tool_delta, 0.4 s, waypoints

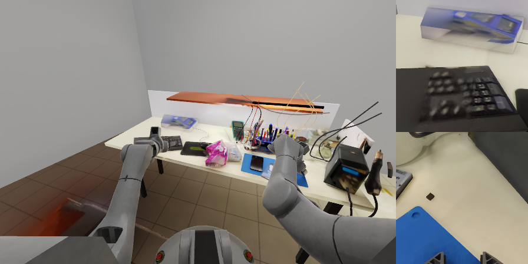R 564 567 613, 65 71 28, 39 0 -92, 28. L -211 458 750, -2 45 89, 100 1 2, 119. Base. Camera 587, 0 46 89, 100 1 0

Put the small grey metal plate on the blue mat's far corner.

R499500499500500500483 L500500500 B500500500
